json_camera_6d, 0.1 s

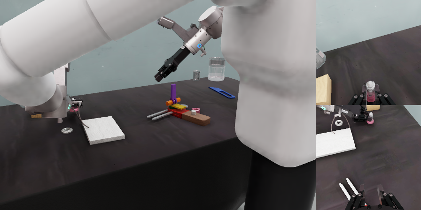R 2 -97 965, -70 69 15, -13 -33 94, 28. L -297 -2 973, -8 2 100, 100 -3 8, 16. Camera 366, 0 -94 -34
{"right": {"position": [0.002, -0.097, 0.965], "rotation": [-0.699, -0.641, -0.317, -0.126, -0.327, 0.937], "gripper": 0.028}, "left": {"position": [-0.297, -0.002, 0.973], "rotation": [-0.032, -0.999, 0.016, 0.997, -0.031, 0.076], "gripper": 0.016}}

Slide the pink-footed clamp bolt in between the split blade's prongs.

{"right": {"position": [0.002, -0.097, 0.965], "rotation": [-0.699, -0.641, -0.316, -0.124, -0.327, 0.937], "gripper": 0.028}, "left": {"position": [-0.297, -0.015, 0.971], "rotation": [-0.031, -1.000, 0.002, 0.996, -0.031, 0.078], "gripper": 0.000}}
